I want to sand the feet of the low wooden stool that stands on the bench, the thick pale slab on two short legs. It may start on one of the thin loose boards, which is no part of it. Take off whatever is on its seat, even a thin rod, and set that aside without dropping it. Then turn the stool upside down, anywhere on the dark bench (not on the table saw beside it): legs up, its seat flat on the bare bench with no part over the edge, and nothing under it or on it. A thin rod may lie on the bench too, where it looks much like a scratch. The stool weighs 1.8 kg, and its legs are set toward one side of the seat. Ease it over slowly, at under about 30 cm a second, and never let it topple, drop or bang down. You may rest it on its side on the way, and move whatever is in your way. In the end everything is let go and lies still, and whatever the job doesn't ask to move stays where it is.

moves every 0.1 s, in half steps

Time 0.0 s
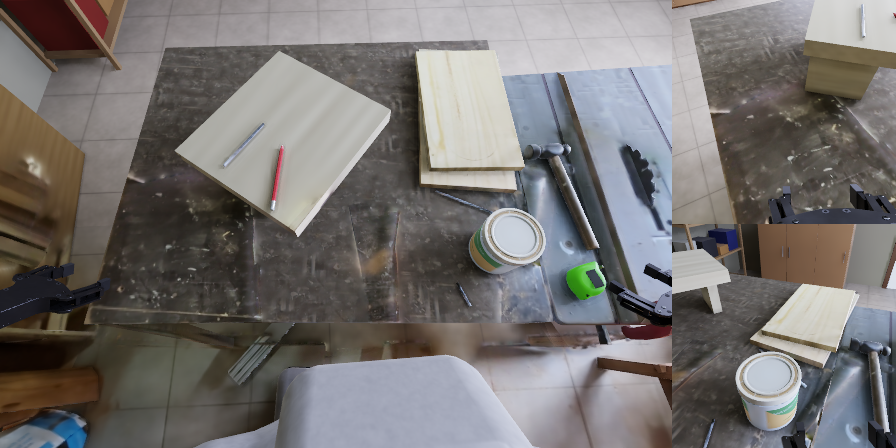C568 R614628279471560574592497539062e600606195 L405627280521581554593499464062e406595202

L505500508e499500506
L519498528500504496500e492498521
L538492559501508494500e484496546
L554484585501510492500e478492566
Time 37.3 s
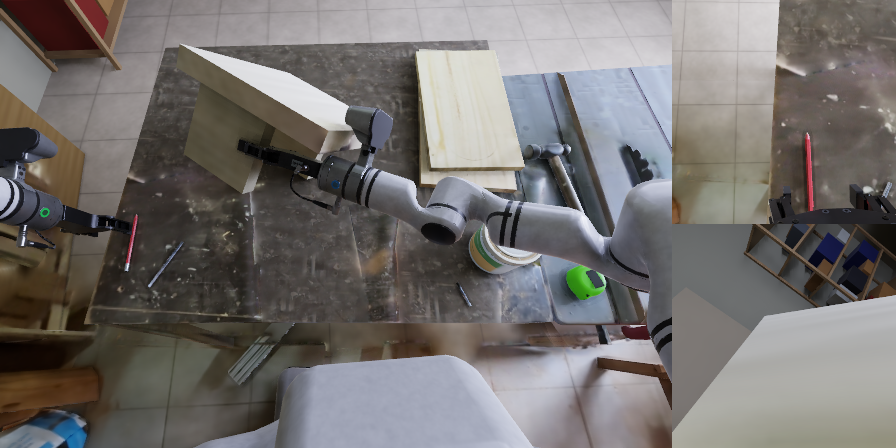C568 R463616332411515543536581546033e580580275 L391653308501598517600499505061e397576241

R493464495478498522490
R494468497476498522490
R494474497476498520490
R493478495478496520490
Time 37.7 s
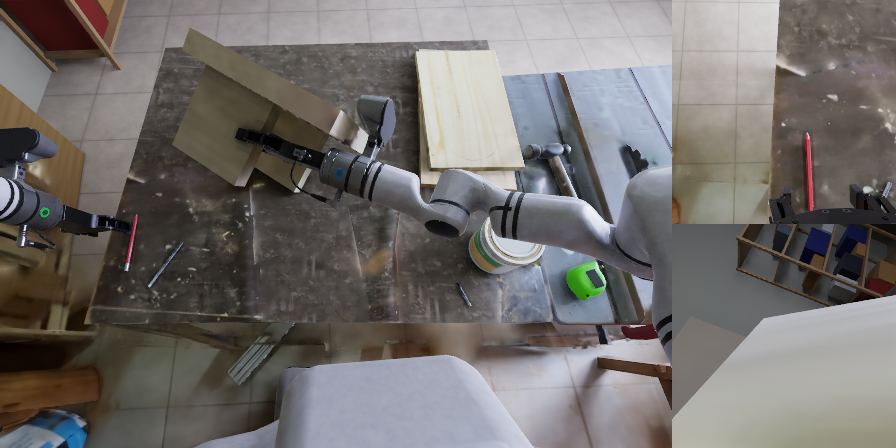C568 R463612333409509541523593528033e579577277 L391653308501598517600499505061e397576241

R493486493476496520490
R493490491476498520490e495516494
R493494489476496520490e497524492
R493496487476496522469
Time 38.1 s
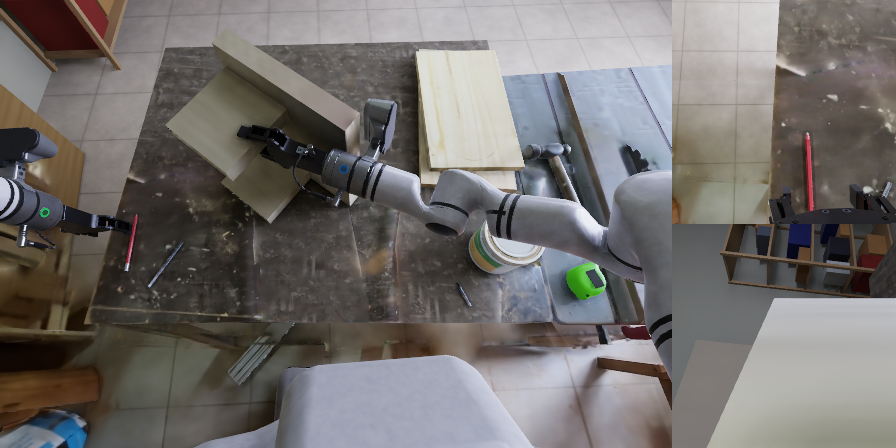C568 R463612333408505539509599509031e578578276 L391653308501598517600499505061e397576241

R495476494480498522470
R498466498474500523471
R495458494474500523490
R493452491474498525490
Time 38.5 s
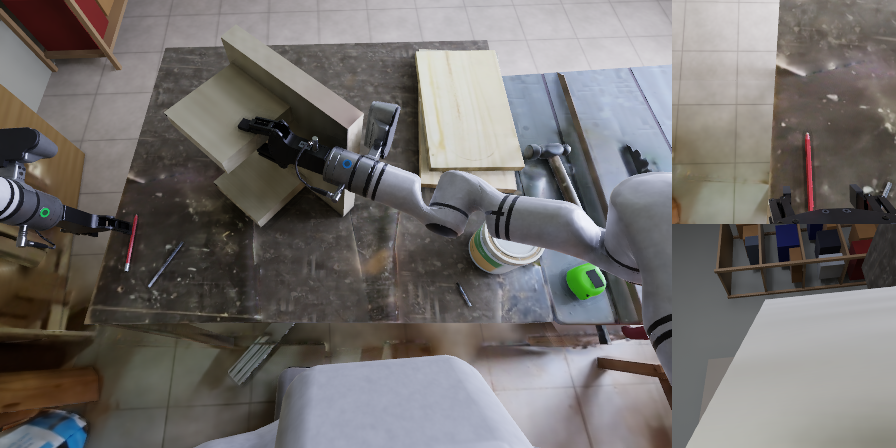C568 R464609333408500540496599490032e578579276 L391653308501598517600499505061e397576241

R493448485476498524490
R494444482482500522490e519514490
R497454488489500515490e517514490
R499468494499498510490
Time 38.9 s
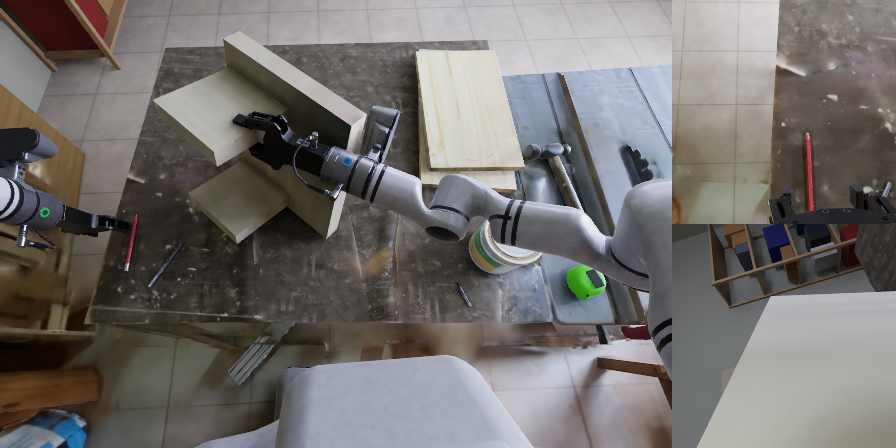C568 R463604331408497540488597478031e581580275 L391653308501598517600499505062e397576241

R498476498503500506490
R498476500503500506490
R498478498501500506490
R498478496503498506490
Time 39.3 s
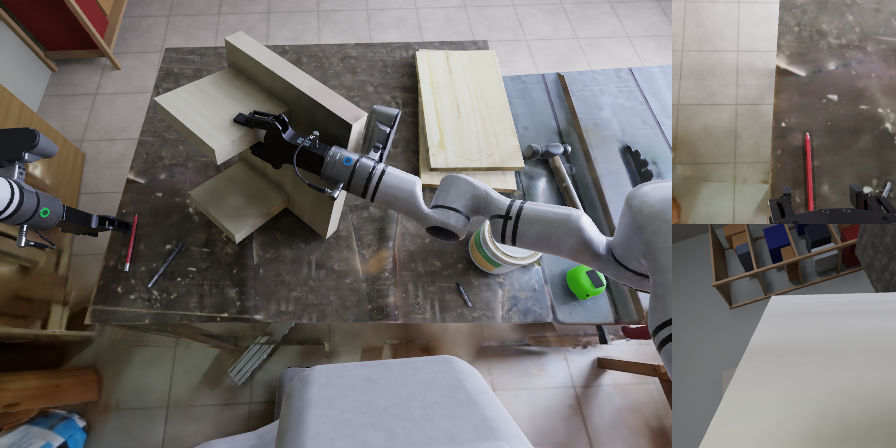C568 R463604331409497541487597478031e581580275 L391653308501598517600499505062e397576241

R496480496503498506490
R498480498
R498482500
R500484500
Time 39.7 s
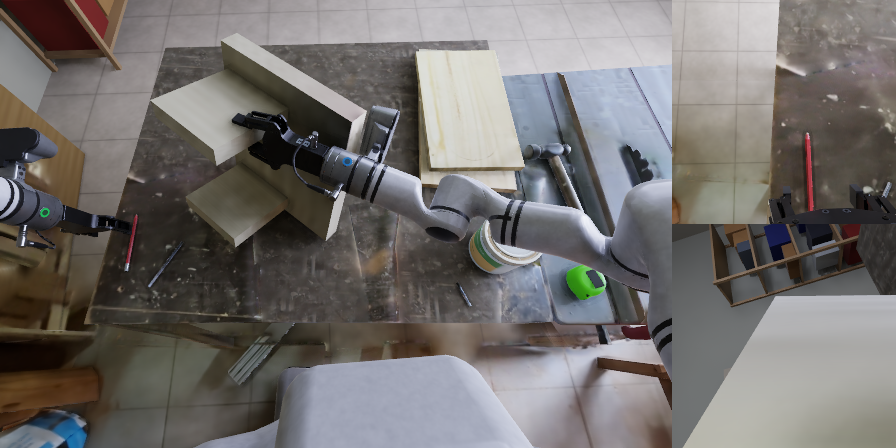C568 R463603331408496540487597478031e581580275 L391653308501598517600499505062e397576241

R500486502
R500488502
R500492502
R500494502
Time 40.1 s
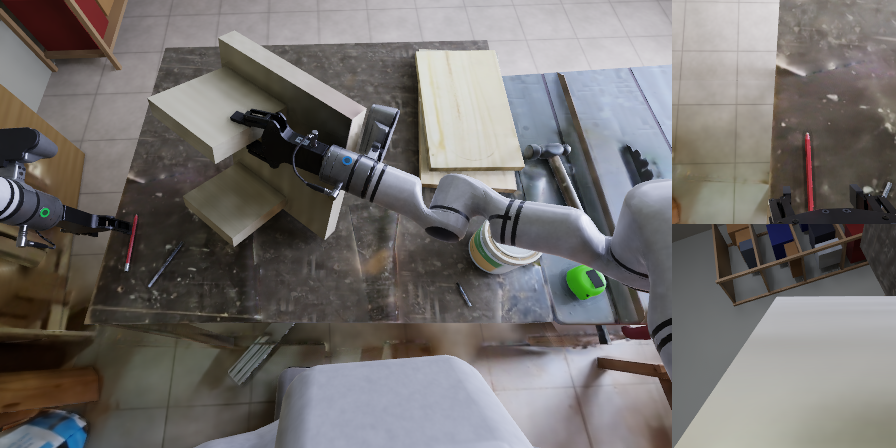C568 R463602331408495540485597479031e581580275 L391653308501598517600499505062e397576241

hold
hold
hold
hold
R499496492492502505490
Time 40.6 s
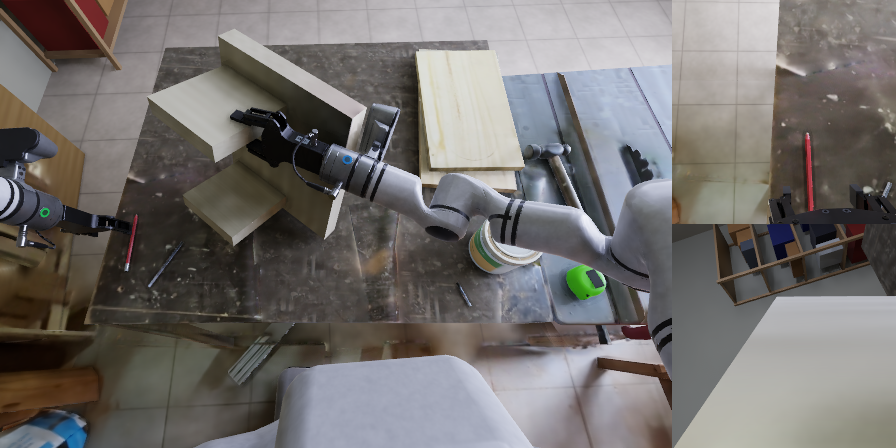C568 R463601331409494540485597479031e581581275 L391653308501598517600499505062e397576241

R498492482483504512490
R497496472479504516490
R497504468479502516490
R501506472477504516490
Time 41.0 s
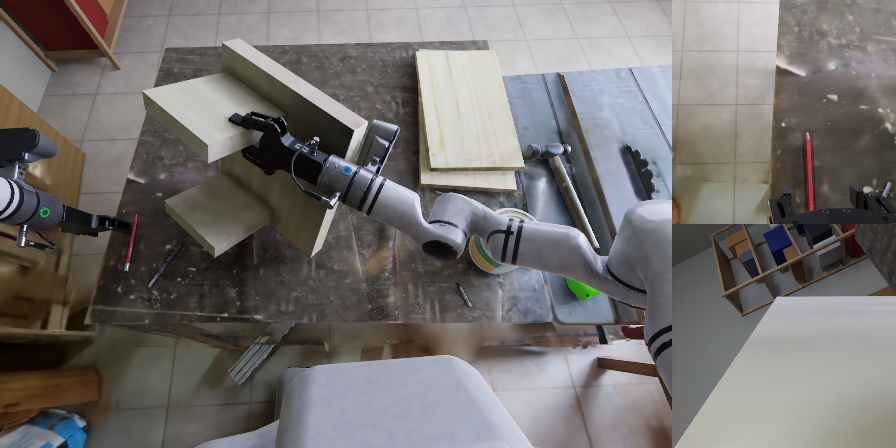C568 R463599327411490544474591469031e583587271 L391653308501598517600499505062e397576241

R504504474478506518490
R510510477474504521490
R514518479472502521490
R525522490472504523490
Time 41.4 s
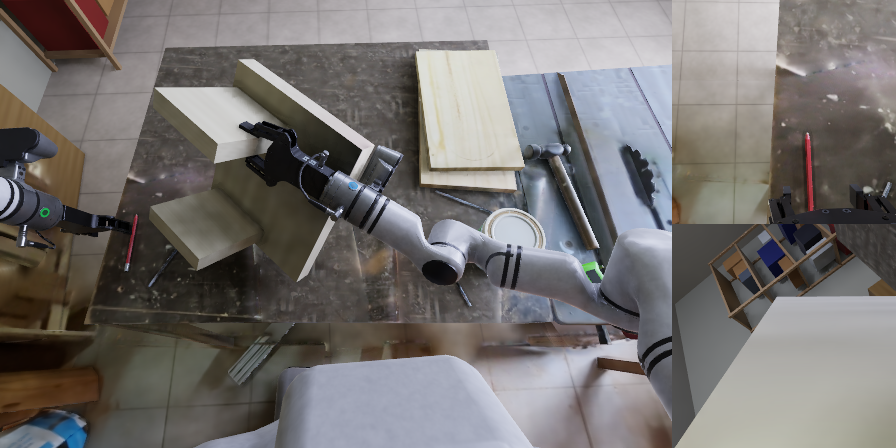C568 R467601325415485550460580456030e585593266 L391653308501598517600499505062e397576241

R530526497472504525490
R531538507474504519490
R530548515475504514490
R530550523475504512490
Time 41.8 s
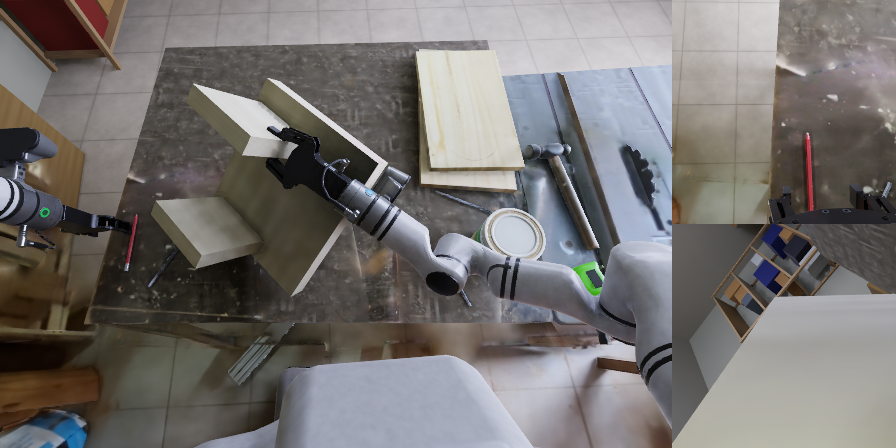C568 R474607329419484557448565445030e586596264 L391653308501598517600499505062e397576241

R531550527473506509490
R529554529468508505490
R531560533464508501490
R531564529464506497490
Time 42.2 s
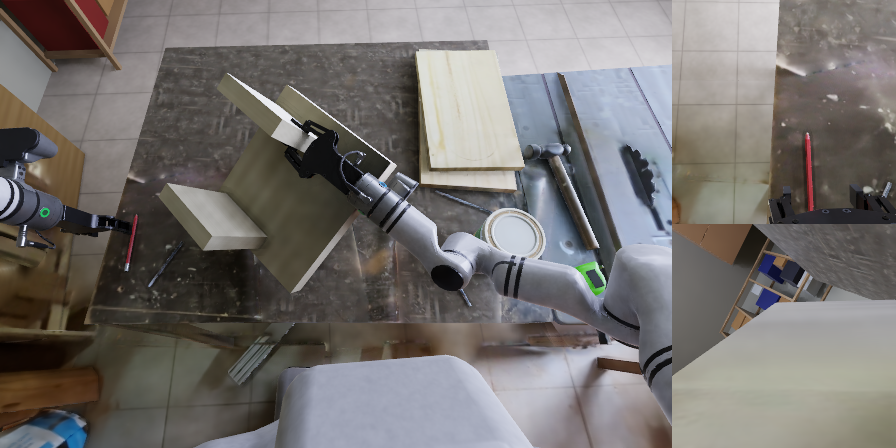C568 R482613338425491565440550438030e587596263 L391653308501598517600499505062e397576241

R529566527463506495490
R526566524462506498490
R524566520462504500490
R522570518462502498490
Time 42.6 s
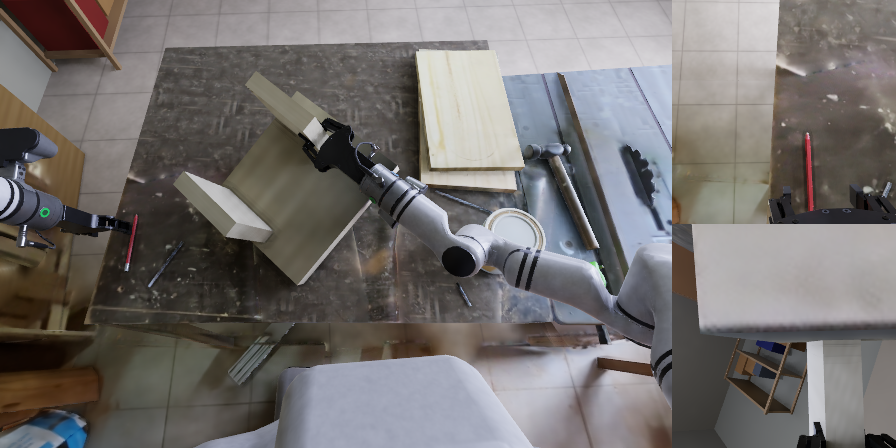C568 R489622346429505570435533432030e590594263 L391653308501598517600499505062e397576241

R522576518462502498490
R517576514464498499490
R515574509470496501490
R508562501480496498490
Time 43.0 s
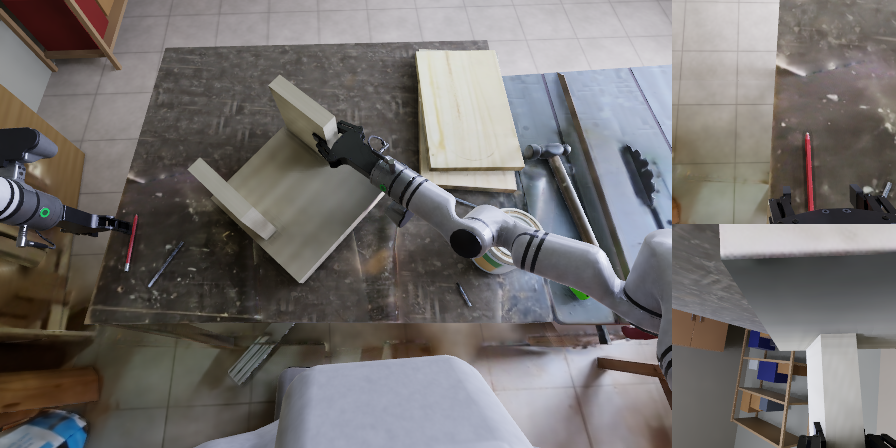C568 R494631352430516570432515428030e590591266 L391653308501598517600499505062e397576241

R504556496486496497490
R503556494488494497490
R501552492488494497490
R499548490491494495490
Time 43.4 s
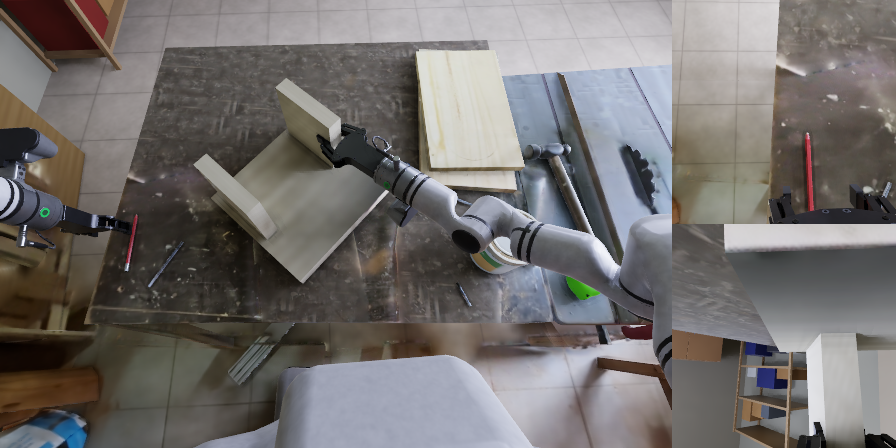C568 R495635354429518568432507427030e587588269 L391653308501598517600499505062e397576241

R501546488491496495490
R501544488491496495490
R501544488491498495490
R499542488493498495490e495516492
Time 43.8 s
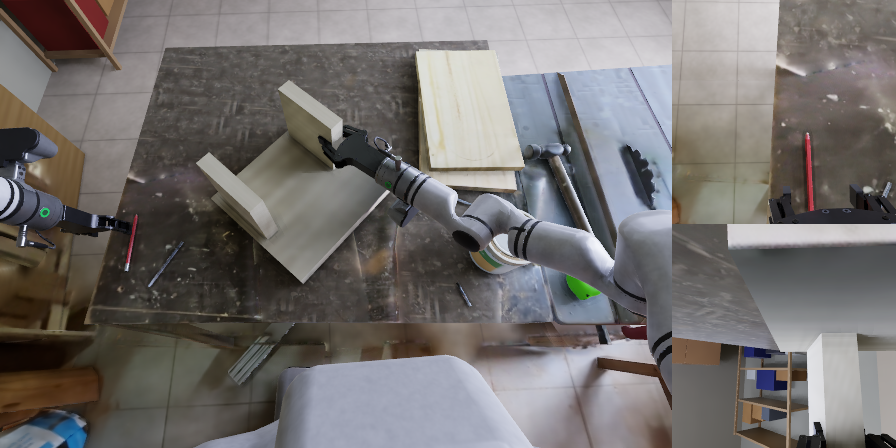C568 R495637354428518567432505426030e585588270 L391653308501598517600499505062e397576241

R501544488491498495490e495516492
R505548487489498495490
R503544488491498493490
R501536488495498492490
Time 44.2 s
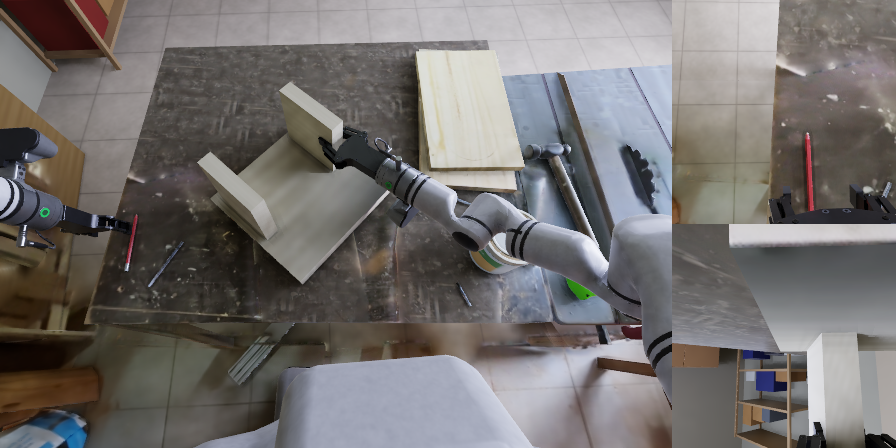C568 R496639355428518567432503426030e585589269 L391653308501598517600499505062e397576241

R501536486495498492490
R501536486493498493490
R501536486493498493490
R501536486493498493490
R501534488495498492490
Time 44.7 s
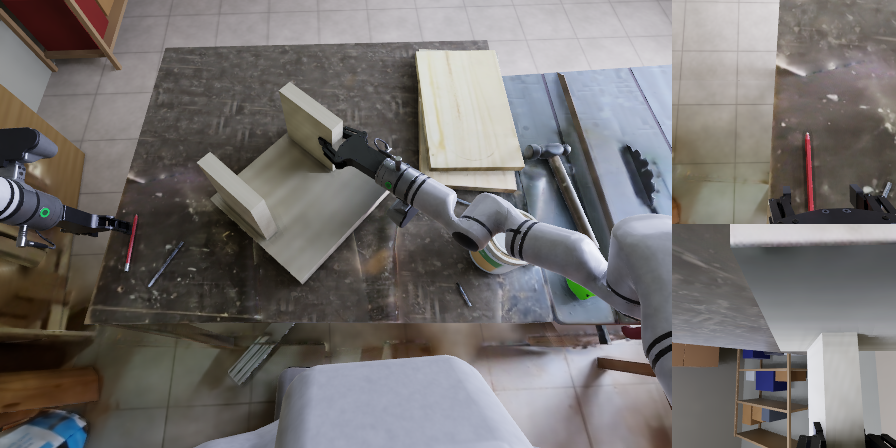C568 R496639355428518567433503426031e584589269 L391653308501598517600499505062e397576241

R501532488495498492490
R501532488493498493490
R501532488493498493533
R501532488495498492533
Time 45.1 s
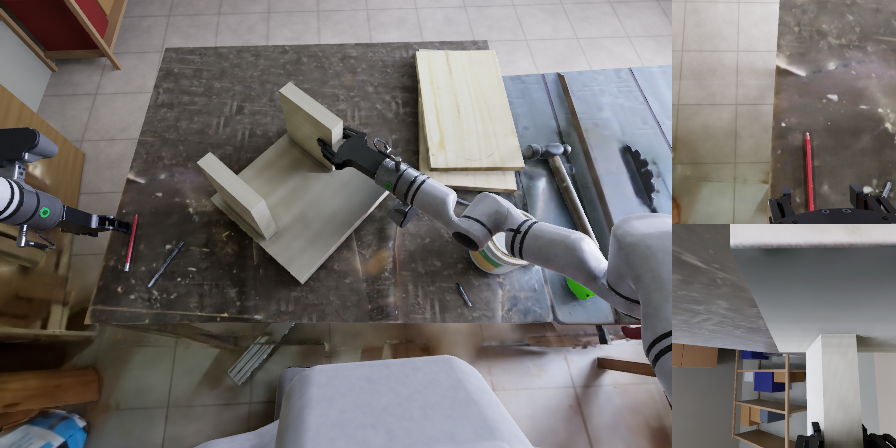C568 R495640354427519566434504425044e584589269 L391653308501598517600499505062e397576241

R503530490495500494528
R508514501496502498509
R508510503
R506504501
